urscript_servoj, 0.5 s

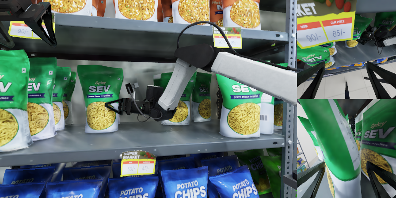R joints 31 152 94 68 -50 9, 461 126 115, 15 98 11, 99 -15 -3, 98. L joints 2 30 51 -54 11 7, 198 277 277, 83 -15 -54, -18 -98 0, 97. Camera -150 64 156, 99 -16 -3, -16 -99 0
servoj([0.5378, 2.6478, 1.6397, 1.1811, -0.8673, 0.1634]) # right
rq_move(0) # right
servoj([0.0394, 0.5249, 0.8872, -0.9485, 0.1851, 0.1225]) # left
rq_move(3) # left

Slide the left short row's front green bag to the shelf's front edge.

servoj([0.5560, 2.6254, 1.6511, 1.0508, -0.8635, 0.0754]) # right
rq_move(0) # left
